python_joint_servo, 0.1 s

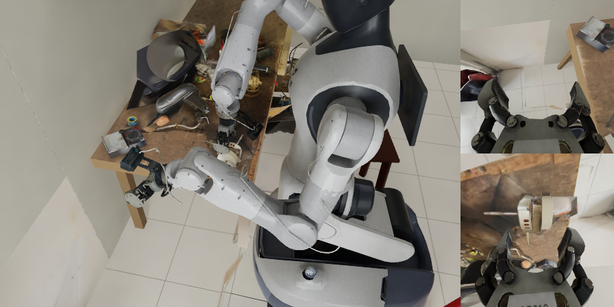R joints 34 -90 -54 -106 -60 -41 -3, 331 -42 93, 0 1 -100, 25 97 1, 96. L joints 78 -75 -84 -105 71 1 -60, 561 248 164, 81 -12 -57, -15 -99 -1, 126. Camera 180 873 1008, 10 -68 -72, -99 -15 0
right.servo_j([0.600, -1.572, -0.944, -1.850, -1.039, -0.711, -0.046])
right.gripper.move(0.096)
left.servo_j([1.365, -1.317, -1.466, -1.828, 1.244, 0.010, -1.053])
left.gripper.move(0.126)

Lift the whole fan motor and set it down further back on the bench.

right.servo_j([0.565, -1.587, -0.964, -1.840, -1.038, -0.689, -0.027])
